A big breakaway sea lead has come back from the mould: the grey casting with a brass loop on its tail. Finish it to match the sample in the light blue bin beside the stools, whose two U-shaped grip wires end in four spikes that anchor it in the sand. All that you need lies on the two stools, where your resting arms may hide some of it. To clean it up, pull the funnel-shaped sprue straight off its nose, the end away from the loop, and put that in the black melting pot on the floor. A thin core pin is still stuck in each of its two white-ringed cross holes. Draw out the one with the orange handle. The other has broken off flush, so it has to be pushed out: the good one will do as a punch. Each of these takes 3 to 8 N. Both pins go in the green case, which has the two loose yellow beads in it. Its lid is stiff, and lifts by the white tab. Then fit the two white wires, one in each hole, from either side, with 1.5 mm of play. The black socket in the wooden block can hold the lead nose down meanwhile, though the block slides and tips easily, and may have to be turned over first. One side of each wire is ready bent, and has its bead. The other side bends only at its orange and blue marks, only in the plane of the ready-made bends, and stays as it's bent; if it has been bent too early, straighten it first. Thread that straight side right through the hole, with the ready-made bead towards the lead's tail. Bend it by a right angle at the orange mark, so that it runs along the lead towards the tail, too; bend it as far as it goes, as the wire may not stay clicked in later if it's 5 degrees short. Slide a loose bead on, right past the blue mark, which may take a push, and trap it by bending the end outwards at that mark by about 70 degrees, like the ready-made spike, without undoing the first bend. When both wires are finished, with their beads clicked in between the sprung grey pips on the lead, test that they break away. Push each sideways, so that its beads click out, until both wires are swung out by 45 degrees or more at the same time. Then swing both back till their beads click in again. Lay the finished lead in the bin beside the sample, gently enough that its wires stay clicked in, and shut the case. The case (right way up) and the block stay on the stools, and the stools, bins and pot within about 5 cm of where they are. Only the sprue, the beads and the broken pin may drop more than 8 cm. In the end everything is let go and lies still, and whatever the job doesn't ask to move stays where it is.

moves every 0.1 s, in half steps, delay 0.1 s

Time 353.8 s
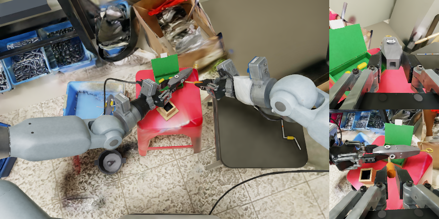C572 R527684335435567536567528569013e631607237 L508695341571525566570470435029e387623268

R496504501 L501502498525512525490
R496504501 L498504499525510527490
R497506501e487478506 L497504501527508528490
R497506503e485474508 L502500501527510526490e513486506
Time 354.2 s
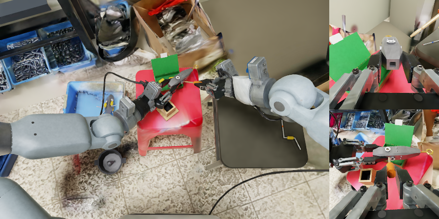C572 R526685335435567536567528569013e631606238 L509695341571526565568497427029e391618270

R499504504 L501504498525510527490e511488506
R499502504 L497502501525510527490
R497502503 L500500500527512528490
R497504503 L499502502527510526490
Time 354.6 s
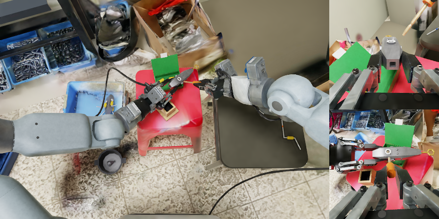C572 R525685335435567536567528569013e629603239 L510695340571528564560524423029e394615271

R497504501 L499502502527510526490
Re491486503 L497502501525510527490
Re491484503 L497500503527510528490
L499500502527510526490
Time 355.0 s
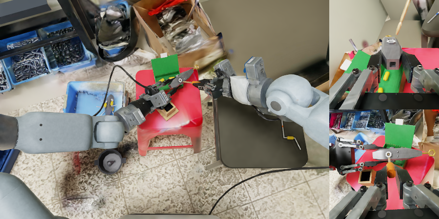C572 R525686335435567535567528569013e628602239 L511695339571529564547549426029e398610273

L500502500527510526490
L497502501527510528490
L497502501516504516490
L497500501505500504490
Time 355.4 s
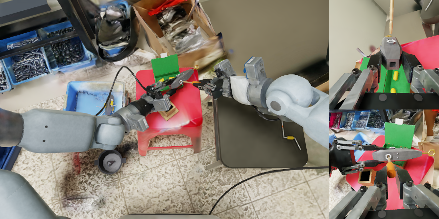C572 R525686335435567535567528569013e627601240 L511696339570530564531568434029e403606275

hold
hold
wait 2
R501500503499498502490 L498500506
R500500506 L498500512
